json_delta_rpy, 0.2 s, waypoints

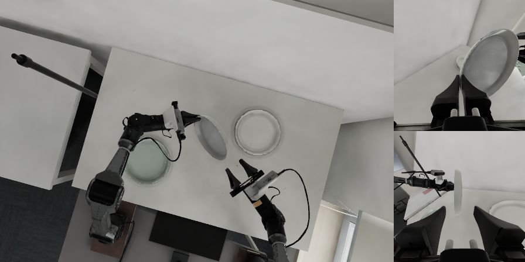R 359 -92 173, 62 77 -15, 69 -63 -37, 57. L 492 89 143, 39 -86 -33, -84 -48 26, 3. Camera 400 64 1264, 4 1 -100, 27 -96 0

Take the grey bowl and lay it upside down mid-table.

{"right": {"position": {"x": -0.5, "y": 0.0, "z": -0.1}, "rotation": {"roll": 0.1, "pitch": -0.2, "yaw": -0.2}, "grip": 0.63}, "left": {"position": {"x": -2.4, "y": -1.6, "z": 3.9}, "rotation": {"roll": -0.4, "pitch": -0.5, "yaw": -0.9}, "grip": 0.00}}
